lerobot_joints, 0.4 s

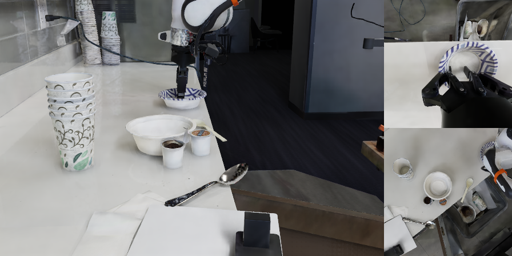R joints -22 48 -6 -74 6 127 -29, 690 -338 18, 7 -4 -100, 1 100 -4, 44. Camera 688 850 324, -3 -95 -32, -100 3 0
{"j1.pos": -21.5, "j2.pos": 47.8, "j3.pos": -6.3, "j4.pos": -74.1, "j5.pos": 5.9, "j6.pos": 126.7, "j7.pos": -29.1, "grip.pos": 50}

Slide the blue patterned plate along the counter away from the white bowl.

{"j1.pos": -20.6, "j2.pos": 43.2, "j3.pos": -6.3, "j4.pos": -74.7, "j5.pos": 5.4, "j6.pos": 121.9, "j7.pos": -28.2, "grip.pos": 50}
